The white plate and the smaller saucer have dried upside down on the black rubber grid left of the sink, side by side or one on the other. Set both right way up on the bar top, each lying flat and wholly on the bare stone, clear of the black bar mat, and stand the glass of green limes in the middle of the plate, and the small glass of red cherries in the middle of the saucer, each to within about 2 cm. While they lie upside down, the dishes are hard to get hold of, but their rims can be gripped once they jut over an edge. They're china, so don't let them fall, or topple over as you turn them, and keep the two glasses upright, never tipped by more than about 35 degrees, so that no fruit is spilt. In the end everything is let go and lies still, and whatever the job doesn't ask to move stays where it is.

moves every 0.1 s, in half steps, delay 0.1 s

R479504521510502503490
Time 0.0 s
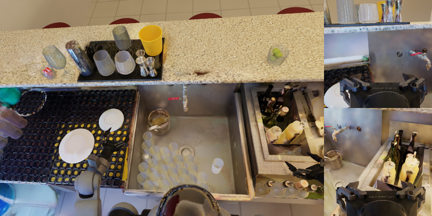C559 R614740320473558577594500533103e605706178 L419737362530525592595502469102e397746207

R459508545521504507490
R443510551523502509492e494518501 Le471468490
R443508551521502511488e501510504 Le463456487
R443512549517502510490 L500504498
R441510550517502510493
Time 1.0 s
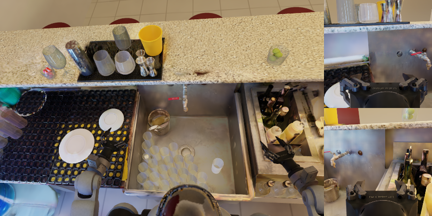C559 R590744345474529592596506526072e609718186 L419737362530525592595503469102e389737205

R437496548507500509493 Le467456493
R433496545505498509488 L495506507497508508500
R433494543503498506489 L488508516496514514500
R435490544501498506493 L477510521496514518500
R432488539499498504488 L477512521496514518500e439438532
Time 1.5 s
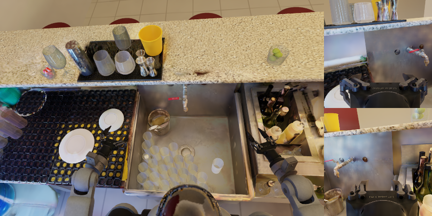C559 R576743357473525593596512525056e618722199 L418737365535529589592510461102e381730208

R432486539500496502490 L479510521496516518500e439434534
R429484535500496502492 L481512520496516516500
R431482533500496498488 L479510521498514516494
R425480528501494496490 L481510522496516518494
R427480528501494494493 L483508524496516518495
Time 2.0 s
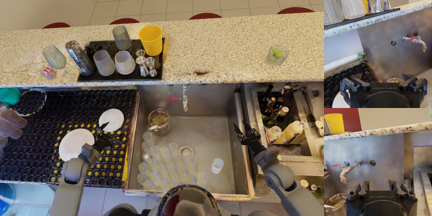C559 R560740366472526592596511526039e626725217 L413740369542539582582522447098e370719217

R428478524501492490488 L483508524498516516500
R427474520504492486489 L483510522498516516500
R427472518506492487492 L483510524496516516500e468452544
R423472516508492485500 L485508524496516516495e469452548
R425472514511490481500e489534581 L485508524498516518495
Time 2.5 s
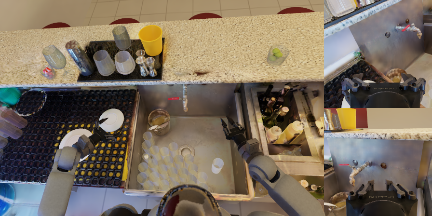C559 R543736371470527591595498531027e627732237 L409742374547549574569532435095e362711228

R424472510508490483500e493518584 L487508522498516516500
R426478508511490477500 L489508525496518516500
R421476505515486476500 L484510528495520520500
R435484501513488482500 L489506525498516516500
R437486499515490480500e496494562 L489508525498518516500
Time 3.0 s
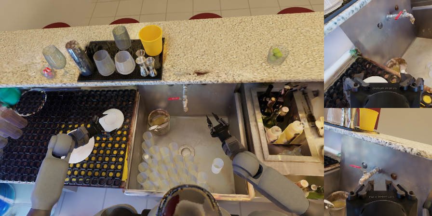C559 R526731373467524591589476538027e623739255 L404744379548559565553539425092e358702240

R429490500518488474500e494488574 L488514529495524520500
R450494499511490481500 L492506525498516514500
R450498499513490482500 L489508525498516514493
R437496499520488474500e490488559 L490514527495524520493
R422504493522486473500e486484569 L487512537495526524493
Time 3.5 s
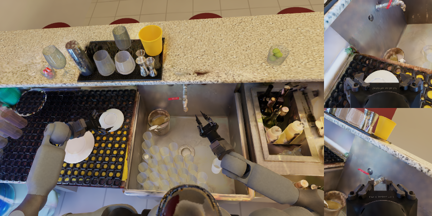C559 R511730373463518591578453541027e621737269 L399747384547570554531544416087e356695253

R428504494524486471500 L483514534495526524500
R426512492524486471500 L483516532495526524500
R430510494526486471500 L485518532495526524500
R428518492526484473500 L487520533493526523495
R430518492526486473500 L487520533493526523495
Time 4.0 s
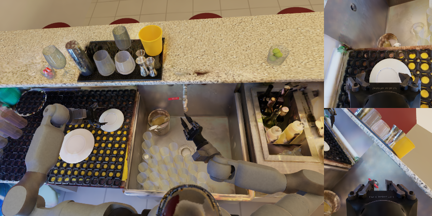C559 R493730371455505589558426534027e617732286 L392749391539583540502543410083e357685270

R428528492526486475500 L487520535495526524494
R428524492530484476500e467506538 L489520533495526524500
R458524496514490486500e480516511 L501514520496518512500
R462530497512492489500 L503516521497518510500
R445528492522488485500 L497522524494522517500
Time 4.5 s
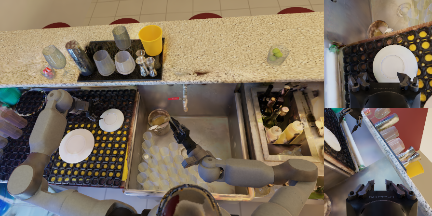C559 R479735369446496584541412523027e610731296 L386752396529591530479537410078e362678284

R454530494518490486500 L507516523494518513500
R456530496517488490500 L507514521496518512495
R446532495522486489500 L499522520494522515495
R452536497518488488500e470518514 L507518521494520511500
R452538495517486490500e471524506 L505518523496518512500
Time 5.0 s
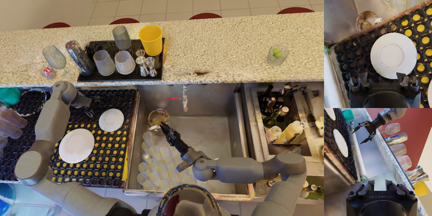C559 R466742367435488575529405510027e603732302 L382753402518596523460529413074e367673294

R448546495519486493500 L499522520496520514500
R448550497517486492500 L507520521494520513500e532478545
R448552495517484494500 L507520521494520513495e534478545
R448552495517482496500 L505518523496522514495
R450556497517484496500e459528506 L507518525496522514500
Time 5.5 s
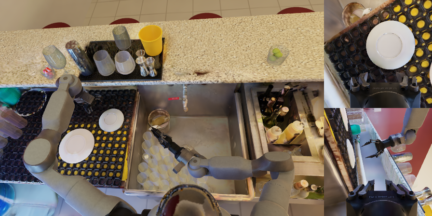C559 R452753365424479562525403498027e594737305 L377755406505598518444518419070e373670302

R452556499515484496500e455532502 L509524521494520513500
R454560500510482497500 L509528519494520511500
R458552500510484499500 L512528518494520511500
R473538502508490499500 L516524512495514505500
R478534499504490499500 L525534508496512501500
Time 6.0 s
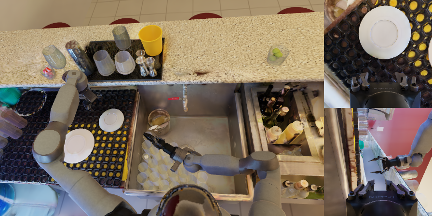C559 R441765364416474548524403491027e584742307 L373757410494599515433507426069e378669309

R478530499504490501500 L524544503495512503500
R478528499504492501500e472518496 L528548502494514503500
R482526498502492500500e479518493 L532540502496512501500
R488520500502494500500 L528536502496510499500
R492512503 L528534500496510499500
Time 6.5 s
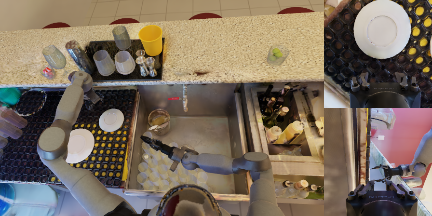C559 R436771363413473540525404490027e578745308 L372763411489598514429502429069e380670311

R492510501502496500500 L528532500496510499500
R490510497 L532530500496508497500
R492512499502496500500 L533530498496508497500
R492510497 L531530498496508497500
R492512499500496500500e491512491 L530530500496508497500
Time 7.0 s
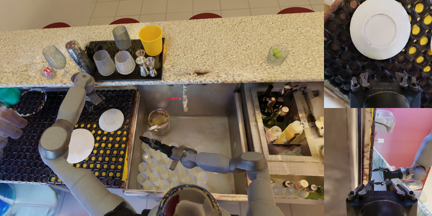C559 R434773363412472537526404489027e575746308 L372765411486598514427499431069e380670312

R494506497e495514489 L530526500497508495500
R499502504 L532522500497506495500
L531520498497506495500
L531520498497506495500
L529520498497506494500
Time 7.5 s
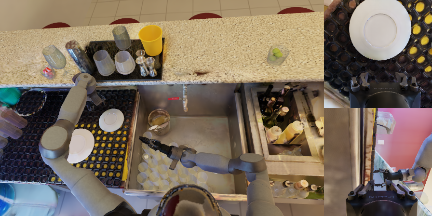C559 R434773363411472536527404490027e574747307 L372766411485598514427499432069e381671312

L529520498497506494500
L520514499
L512506500
L506504501
L504504501
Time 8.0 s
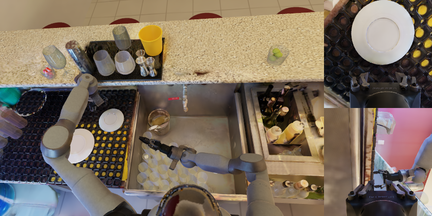C559 R434774363411472536526404490027e574747307 L375768411488598513425500434069e381671313

hold
hold
hold
L501508496500498500500
L501514494
L501518492
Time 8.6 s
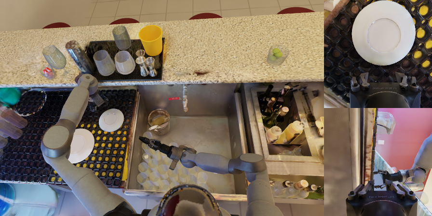C559 R434774363411472536526404490027e574747307 L376770411488598513425500433069e381672313

L497516492498496500500
L495516491
L495510495
L496508497
L498510498
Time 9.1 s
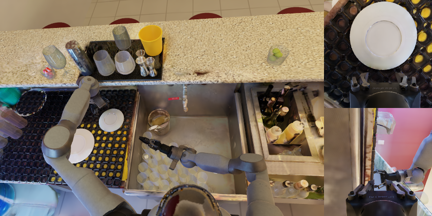C559 R434774363411472536526404490027e574747307 L376773410489599512426500432069e381672313

L496508497
L496504497
L496504497
L496504497
L496504497
L496504497
L498504498
L498504498
L498504498
L498504498
L498504498
L498504498
L498504498
L501502496
L501500492
L506500489
L510500485
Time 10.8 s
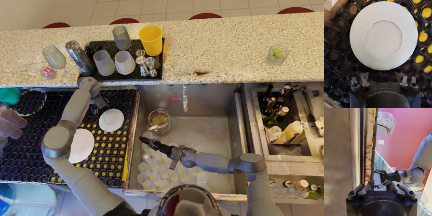C559 R434774363411472536526404490027e574747307 L376773409488599512427500432069e380672312

L522502475
L531502464500498500500
L541502455
L547502452
L549502452
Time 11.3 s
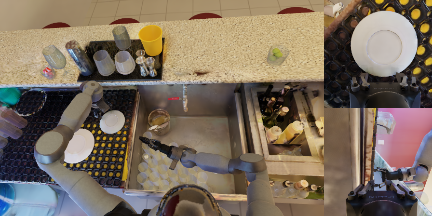C559 R434774363411472536526404490027e574747307 L383773401488598513428500431069e376671306

L549502450
L549502450
L549502450
L547502450
L548502448
